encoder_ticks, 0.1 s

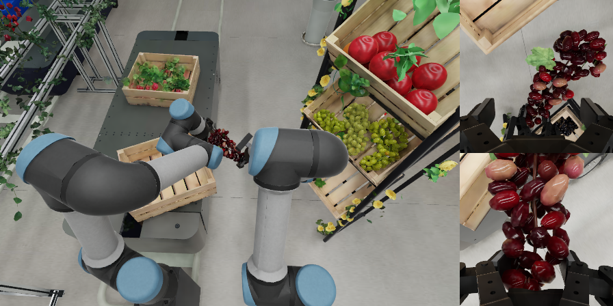R joints -181 -54 121 -175 -71 -53, 572 -49 241, 30 32 -90, 81 -58 6, 45. L joints -205 -75 117 -150 -99 -105, 559 100 400, 21 -26 -94, 95 -16 26, 85. Camera -87 -17 1312, 54 3 -84, 4 -100 -1
-15,1436,3428,53,1244,1439,45,-282,1195,3378,345,923,857,85

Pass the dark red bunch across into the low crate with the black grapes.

-16,1484,3460,-85,1166,1642,7,-254,1181,3382,361,914,884,85
